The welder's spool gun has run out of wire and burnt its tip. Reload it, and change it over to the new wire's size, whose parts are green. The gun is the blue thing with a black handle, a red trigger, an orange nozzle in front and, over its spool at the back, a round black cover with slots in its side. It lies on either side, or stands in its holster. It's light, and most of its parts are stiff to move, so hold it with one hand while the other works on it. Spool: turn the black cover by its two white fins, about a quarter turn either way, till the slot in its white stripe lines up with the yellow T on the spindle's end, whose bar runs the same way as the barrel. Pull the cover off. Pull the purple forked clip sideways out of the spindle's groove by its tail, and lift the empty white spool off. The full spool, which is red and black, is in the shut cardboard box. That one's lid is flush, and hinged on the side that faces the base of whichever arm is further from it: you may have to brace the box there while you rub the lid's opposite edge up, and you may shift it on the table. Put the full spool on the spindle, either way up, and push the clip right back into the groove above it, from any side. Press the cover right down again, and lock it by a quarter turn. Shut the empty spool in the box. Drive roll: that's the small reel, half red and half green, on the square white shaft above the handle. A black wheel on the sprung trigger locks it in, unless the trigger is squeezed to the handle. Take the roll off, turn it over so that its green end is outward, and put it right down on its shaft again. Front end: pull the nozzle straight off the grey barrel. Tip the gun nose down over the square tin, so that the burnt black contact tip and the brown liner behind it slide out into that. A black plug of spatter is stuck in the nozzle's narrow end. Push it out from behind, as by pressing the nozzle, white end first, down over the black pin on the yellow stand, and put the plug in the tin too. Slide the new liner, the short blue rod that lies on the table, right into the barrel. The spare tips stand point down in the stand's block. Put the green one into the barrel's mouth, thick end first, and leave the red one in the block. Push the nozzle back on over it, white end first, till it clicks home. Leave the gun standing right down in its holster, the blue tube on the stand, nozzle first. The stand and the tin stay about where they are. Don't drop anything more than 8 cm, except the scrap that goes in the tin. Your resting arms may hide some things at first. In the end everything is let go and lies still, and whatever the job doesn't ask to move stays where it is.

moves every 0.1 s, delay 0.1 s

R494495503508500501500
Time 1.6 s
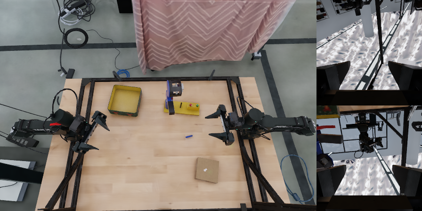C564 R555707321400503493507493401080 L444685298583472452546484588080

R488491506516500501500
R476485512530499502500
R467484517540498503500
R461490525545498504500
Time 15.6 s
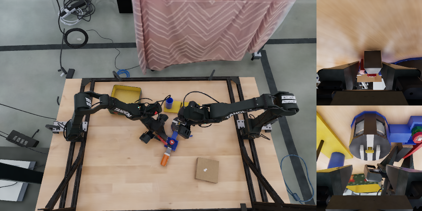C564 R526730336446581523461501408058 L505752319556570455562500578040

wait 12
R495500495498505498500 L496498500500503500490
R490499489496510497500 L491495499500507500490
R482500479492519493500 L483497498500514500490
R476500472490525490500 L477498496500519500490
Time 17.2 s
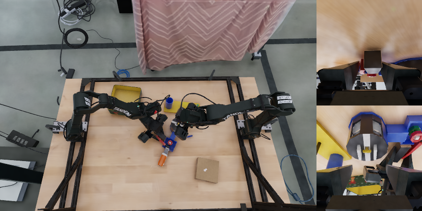C564 R523730333451584526452499412058 L502751318552570452567501574040

R475499471490526489500 L474499497500521500490
R478500473490524490500 L474500497501520500490
R484500481493517493500 L475501497501520499490
R490501486496512495500 L475501497500520500490
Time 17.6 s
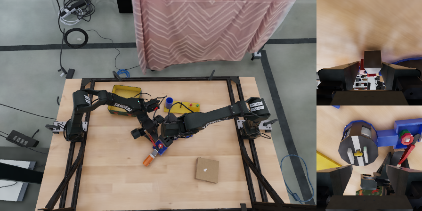C564 R514730322474592528425498434058 L491751317537570439585500552040

R495501494498505497500 L483502497500514500490
R499500498 L491504499500508500490
L496504499
L499502499
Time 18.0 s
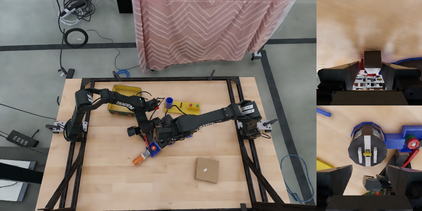C564 R512730320479594527420500440058 L485751316526570434593500537040

hold
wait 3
R500508499
R500516499
R500520499
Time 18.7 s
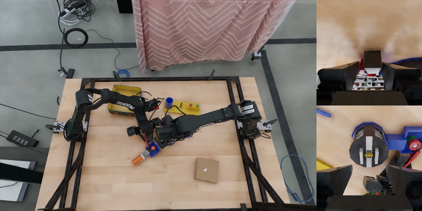C564 R512732320479594527420500440058 L485752316526570433593500536040

R500519499501501500500
R500511499501501500460
R500503500500500500460
R500500500500500500460
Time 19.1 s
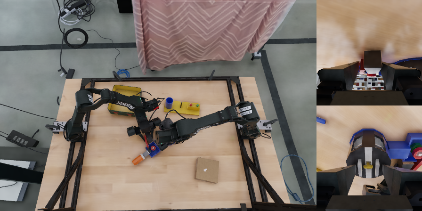C564 R513738319479594528420500440039 L485752316526570433593500536040

R499500500500500500467
R500500500500500500467
R499499500500500500467
R499500500500490500490
R499500500501481501490
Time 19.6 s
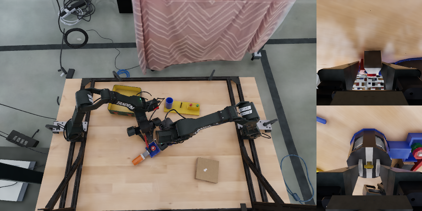C564 R513738319479594527421500439034 L485752316526570433593500536040

R500500499502468500490
R500500499502460499490
R499500499501453499490
R499501499501450499490
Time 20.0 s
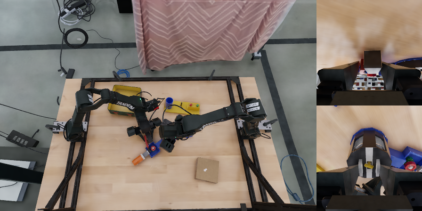C564 R512738319469594516456501410034 L485752316526570433593500536040

R500501499502450500490
R500501498502449500490
R500500498501455500490
R500500499501462499490
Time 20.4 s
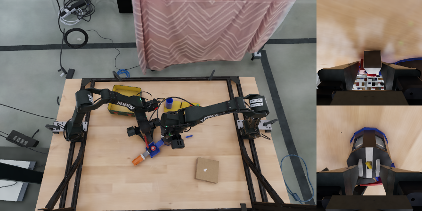C564 R512738319466594492524501403033 L485752316526570433593500536040

R500501499501472499490
R500500498501478500490
R501500499500488500490
R500500500500496500490
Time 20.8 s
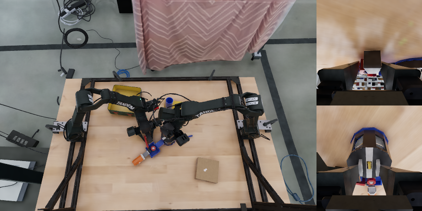C564 R512738319472594481558501419033 L485752316526570433593501536040

R500489500
R501479500
R501468499
R500460500
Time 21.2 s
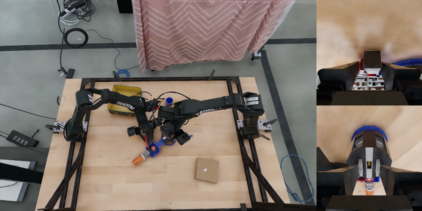C564 R512733319472594480560501420033 L486752316526570433593500536040

R501466500
R501474500
R501487500
R500496500
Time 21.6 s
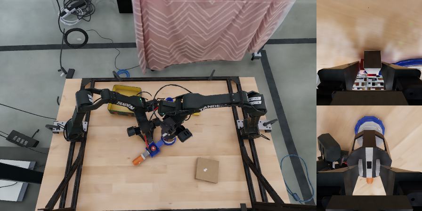C564 R512720319472594480560501420033 L485752316526570433593500536040

hold
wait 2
R506490507499507500490
R512481513499513500490
R523487529499528501490
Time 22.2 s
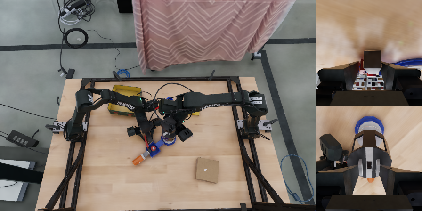C564 R513718320471594481555500417033 L485752316526570433593500536040

R532499540498540502490
R534525542498542502490
R531544538499538502490
R522551526499526501490
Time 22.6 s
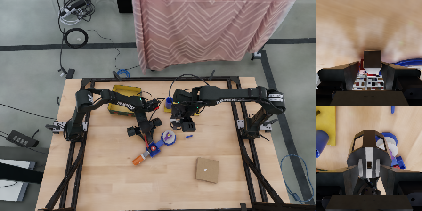C564 R524721335463593497508500400033 L485752316526570433593500536040

R515545518499518501490
R506532508500508501490
R502522503500503500490
R500511500
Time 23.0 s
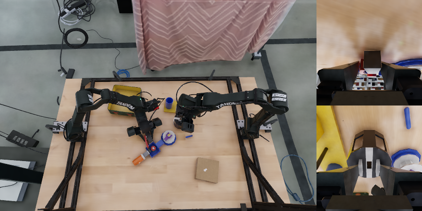C564 R530737341462593505485500401033 L485752316526570433593500536040

R501504500
R501500500500500500517
R501501500500501500517
R500499500500500500515
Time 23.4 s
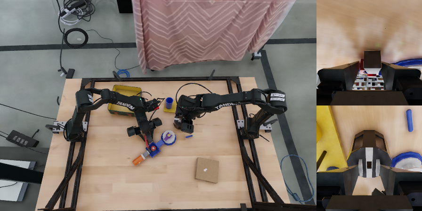C564 R530739341463593505485500401040 L485752316526570433593500536040

hold
hold
hold
hold
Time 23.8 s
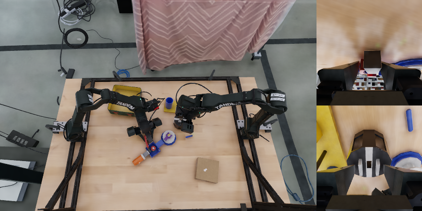C564 R530739341463593505485500401049 L485752316526570433593500536040

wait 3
R500489500
R500478500
R488477489499513499500
R477482478498524498500
R469490470497532498500
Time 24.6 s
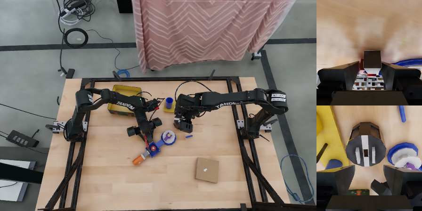C564 R527732338464593508476499403049 L485752316526570433593500536040

R467497470497534497500
R467503470497534497505
R469505470497533497505
R480518482499521498500
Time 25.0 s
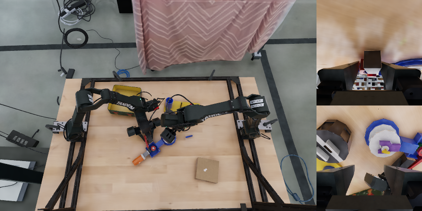C564 R514731326476595520434499425051 L485752316526570433593500536040

R491528493500510499500
R498527500
R499520499
R500509499
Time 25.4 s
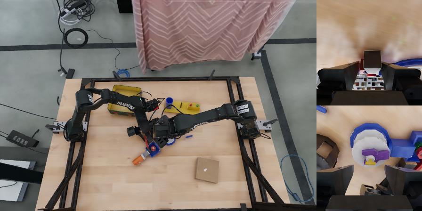C564 R511740323481595523424501434053 L485752316526570433593500536040

R500503500
R502500496
R505500492
R507501490
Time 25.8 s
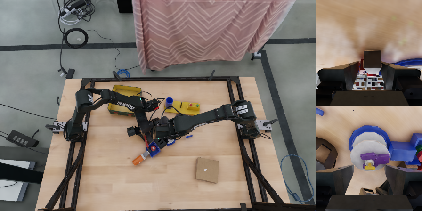C564 R511742322481595523424501434053 L485752316526570433593500536040

R509501491
R510501493
R511500494
R511500496
